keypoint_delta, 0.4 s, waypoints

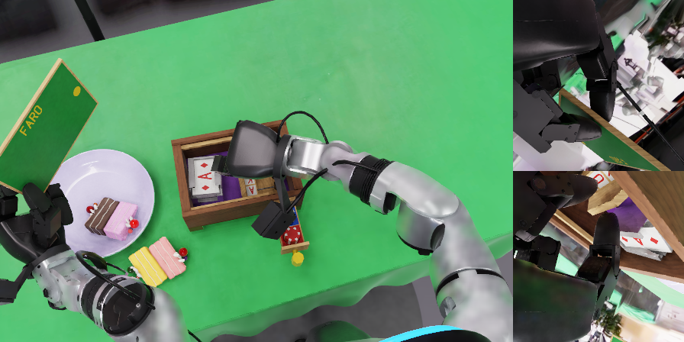R -23 697 307, -16 93 34, -99 -16 -2, 21, tips 15 67 130, 14 95 125, -32 41 64. L -303 550 221, 33 -73 59, 87 0 -49, 4, tips 7 -79 119, 8 -90 126, -39 -44 57. Camera 771, 0 92 40, 100 0 0

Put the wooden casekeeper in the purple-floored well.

R503487496490501505474487511i500499500 L500500500496500502504500498t500500500i500499500
